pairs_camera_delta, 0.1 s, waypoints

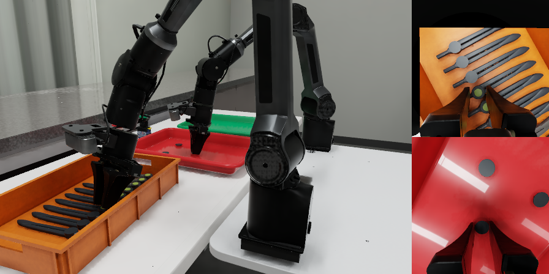R -29 32 912, -16 96 24, -15 -26 95, 20. L -181 109 587, -26 97 1, -67 -19 71, 26. Camera 293, 0 -96 -27

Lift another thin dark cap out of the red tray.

R: position x=+4 y=-26 z=-13 rotation rx=-4.8 ry=+0.9 rz=+0.5 grip=-6 | L: position x=+2 y=-40 z=-7 rotation rx=+0.1 ry=-0.7 rz=+0.2 grip=-1
